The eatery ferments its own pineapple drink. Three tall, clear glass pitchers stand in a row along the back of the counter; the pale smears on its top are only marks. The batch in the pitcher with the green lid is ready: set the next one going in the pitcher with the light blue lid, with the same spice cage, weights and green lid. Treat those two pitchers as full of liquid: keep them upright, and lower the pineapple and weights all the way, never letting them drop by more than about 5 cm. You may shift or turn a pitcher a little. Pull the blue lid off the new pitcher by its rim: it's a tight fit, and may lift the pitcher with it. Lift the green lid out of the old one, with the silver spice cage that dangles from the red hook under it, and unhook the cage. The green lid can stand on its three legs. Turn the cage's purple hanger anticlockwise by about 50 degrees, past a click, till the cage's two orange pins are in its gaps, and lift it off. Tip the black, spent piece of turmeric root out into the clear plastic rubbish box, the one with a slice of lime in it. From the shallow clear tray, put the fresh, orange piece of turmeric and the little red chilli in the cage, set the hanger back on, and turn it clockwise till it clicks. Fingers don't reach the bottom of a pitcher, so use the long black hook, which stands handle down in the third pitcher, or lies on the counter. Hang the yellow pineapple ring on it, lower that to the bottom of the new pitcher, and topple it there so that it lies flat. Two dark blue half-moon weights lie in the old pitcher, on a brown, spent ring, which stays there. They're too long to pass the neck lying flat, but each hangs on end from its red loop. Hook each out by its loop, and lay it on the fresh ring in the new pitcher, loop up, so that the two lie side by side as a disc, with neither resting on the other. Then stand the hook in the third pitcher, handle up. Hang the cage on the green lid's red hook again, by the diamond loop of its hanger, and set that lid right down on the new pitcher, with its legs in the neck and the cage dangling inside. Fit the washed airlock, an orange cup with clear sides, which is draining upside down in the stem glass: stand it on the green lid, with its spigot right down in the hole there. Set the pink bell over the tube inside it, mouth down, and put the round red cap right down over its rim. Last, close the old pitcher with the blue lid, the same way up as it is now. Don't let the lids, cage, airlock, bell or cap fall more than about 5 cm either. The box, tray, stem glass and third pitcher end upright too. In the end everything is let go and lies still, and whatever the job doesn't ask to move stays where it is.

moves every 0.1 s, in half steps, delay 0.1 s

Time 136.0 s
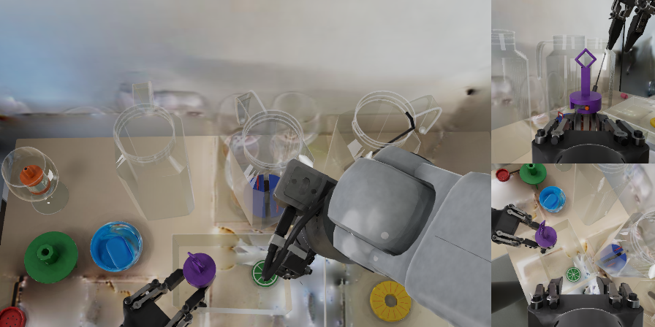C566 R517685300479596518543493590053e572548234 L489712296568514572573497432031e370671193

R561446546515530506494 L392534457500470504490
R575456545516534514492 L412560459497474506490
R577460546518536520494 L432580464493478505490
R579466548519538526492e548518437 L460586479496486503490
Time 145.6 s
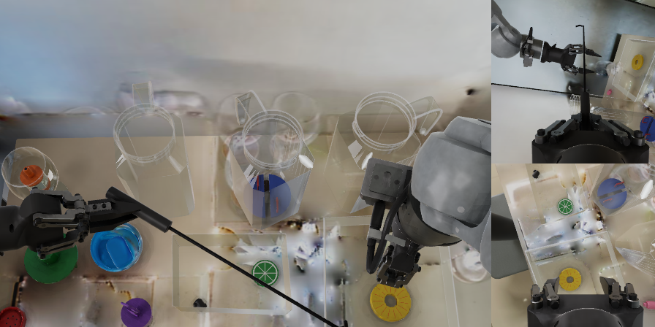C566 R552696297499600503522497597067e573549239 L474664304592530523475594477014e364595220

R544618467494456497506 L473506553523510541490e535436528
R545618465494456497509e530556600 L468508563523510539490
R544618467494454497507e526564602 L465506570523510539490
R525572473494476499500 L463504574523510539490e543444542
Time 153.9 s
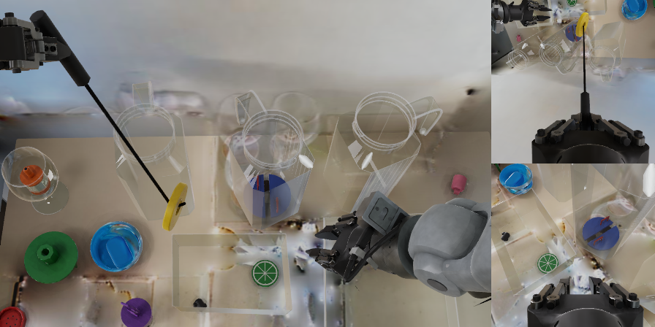C566 R531723309460589524551500586031e592572269 L460615327530580552405530509014e407552203

L514426520516504514490
L517444526517502522490e494500534
L522456535519502522490e512490532
L526472533518502520490
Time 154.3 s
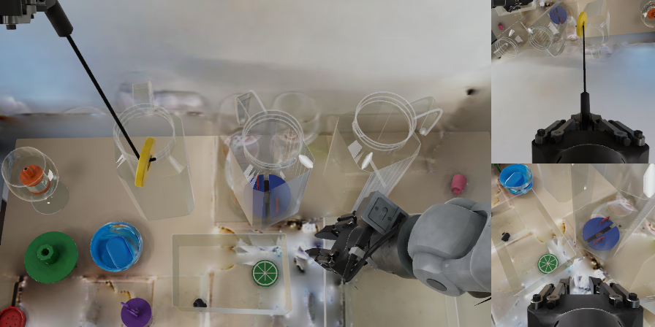C566 R531723309460589524551500586031e592572269 L462601333518576562402513513014e399555210

L522482531516500518490
L517490526512498514490
L514494520509500509490
L507498511505500505490e503498512
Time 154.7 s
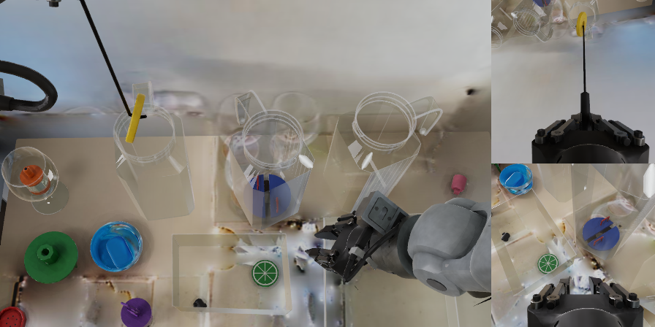C566 R531723309460589524551500586031e592572269 L466598337511572569401502513014e404552213

L503500504
hold
hold
hold
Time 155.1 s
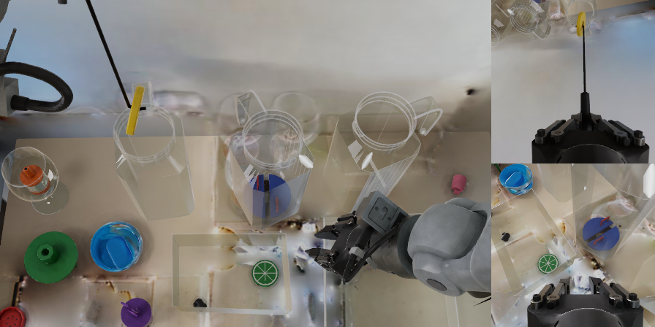C566 R531723309460589524551500586031e592572269 L466598338510571570401501513014e404552214

L500518500
L502536498
L503556494
L502564496
L500570498
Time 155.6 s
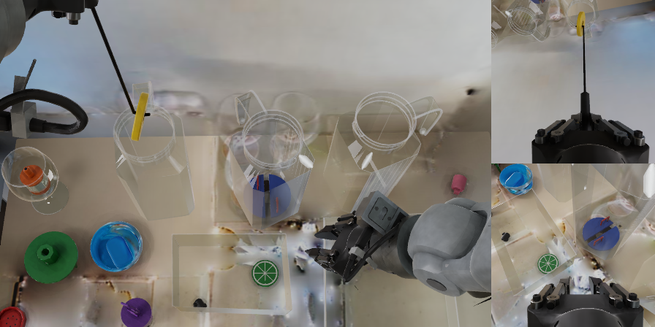C566 R531723309460589524551500586031e592572269 L467605338510570571401501513014e403553215

L498570498
L498570498498498502490
L498570496498496502490
L497570496498488502490
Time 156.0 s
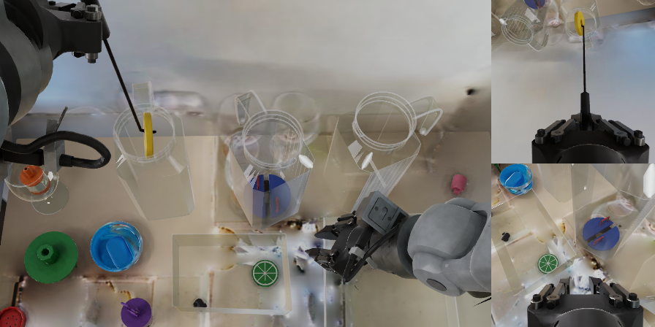C566 R531723309460589524551500586031e592572269 L467619338509570571401501512014e404553218

L493570495498478500490
L493572493498472502490
L491574493498470504490
L493578493497478506490
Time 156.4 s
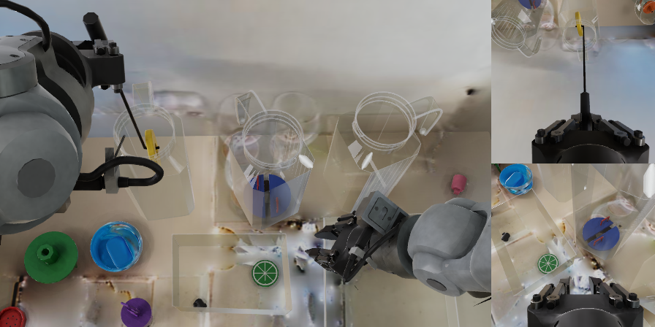C566 R531723309460589524551500586031e592572269 L465631338497570571400502495014e411550222

L493580495497484506490
L493588495497492508490e522502567
L493592495497498510490e513510578
L497594492497500508490
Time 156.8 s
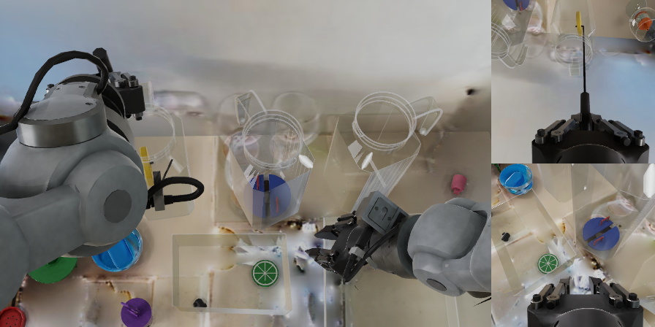C566 R531723309460589524551500586031e592572269 L464647337487570570401497484014e420548233

L497586494497500508490
L495572495e500520564
L492556497e481526560
L497544496498500498490
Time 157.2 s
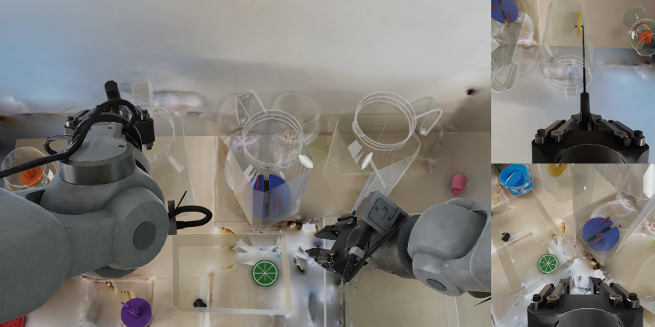C566 R531723309460589524551500586031e592572269 L463662337484570570401493484014e422551246

L498534496
L498520498499500492490e461520520
L498510498502502486490e442524511
L498502496501500494490
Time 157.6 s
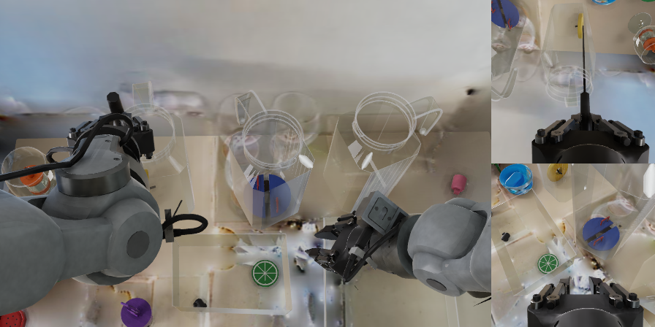C566 R531723309460589524551500586031e592572269 L463667337487570570401498485014e419554251

L497500494497500508490
L500496498497500508490
L502494504e496502503
L500496504e492504503
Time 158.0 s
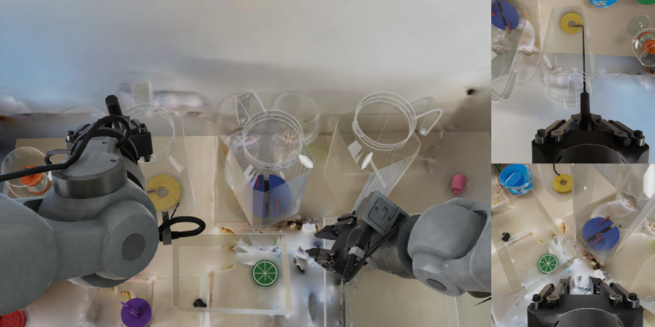C566 R531723309460589524551500586031e592572269 L462667336486571569401496484014e417555252

hold
hold
hold
L512464501500500502490
L522430503499500506490
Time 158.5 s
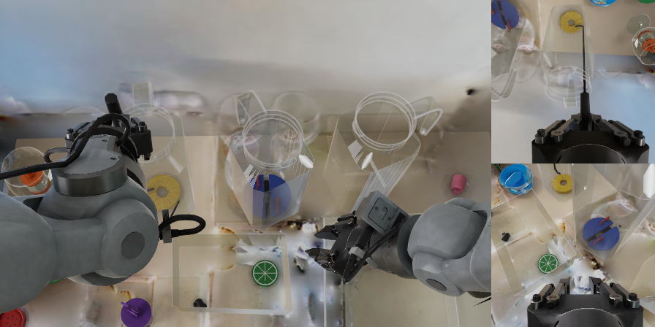C566 R531723309460589524551500586031e592572269 L462666336486571569401495484014e415555251

L523388509504502498490
L515372508505500489490
L507364507505496489490
L505364505505496493490
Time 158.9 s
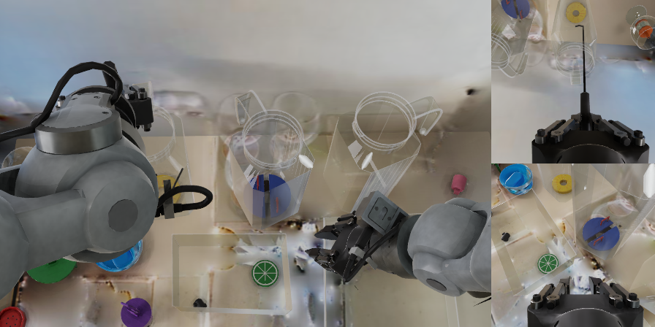C566 R531723309460589524551500586031e592572269 L465646336487572568401497484014e411553240

L505362507505496495490
L503360506504494497490
L505362507504494498490
L507364505
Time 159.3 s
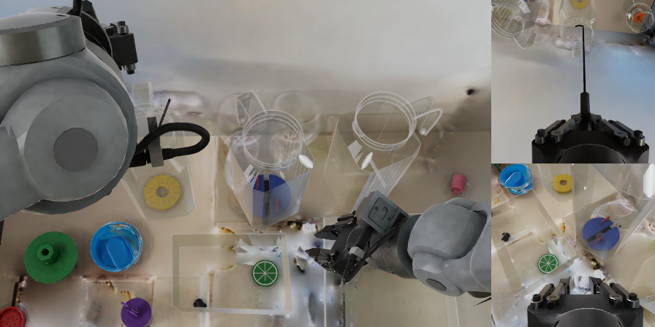C566 R531723309460589524551500586031e592572269 L466620336486572568402499481014e408551230

L536398504502508498490e525486477
L566430504502518498490e525488493
L595468499502528498490
L613488498502536498490
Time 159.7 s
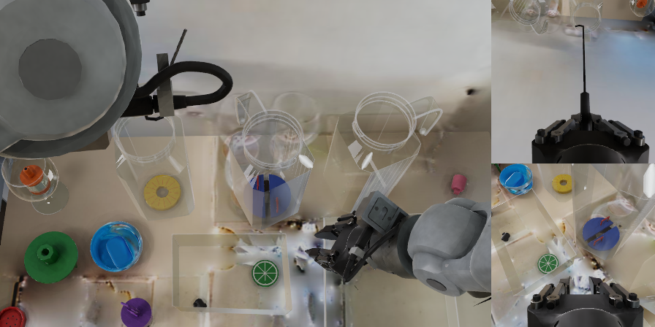C566 R531723309460589524551500586031e592572269 L478601337495570571400501492014e413549228

L615502496500538500490
L617502496498540500490
L609508497498536500490
L603516498500532500490
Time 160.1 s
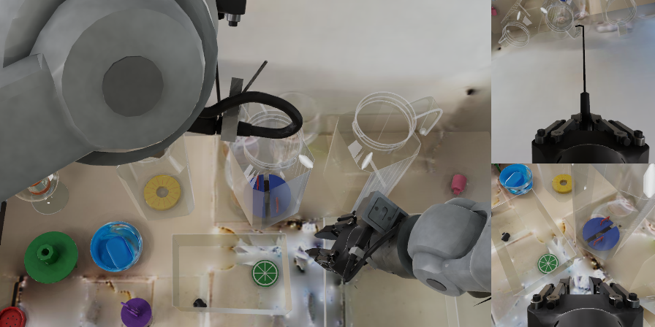C566 R531723309460589524551500586031e592572269 L498602336512571570401500517014e415549234

L565558498500518500490
L531596496e507510545
L509626493498498502490e509512545
L505636491498496502490
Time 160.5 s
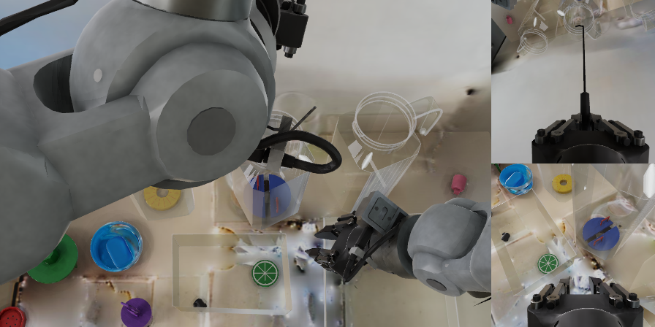C566 R531723309460589524551500586031e592572269 L510614337520570569403501526014e418551242

L499638490498494504490
L495638489496494503490
L496630479498494502490
L495626471498492502490e535522563
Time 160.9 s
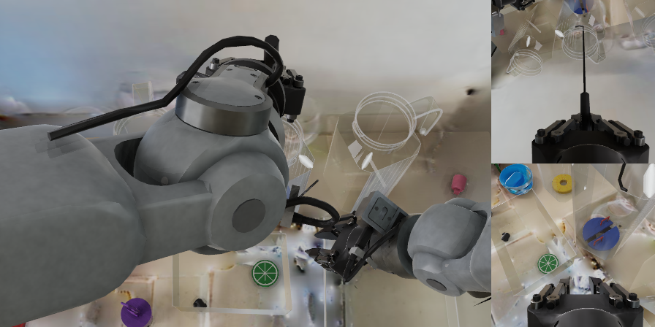C566 R531723309460589524551500586031e592572269 L510639336516570570402502521014e424552251

L497610471498496504490e526528566
L501594478
L499552488
L497522494e502508514
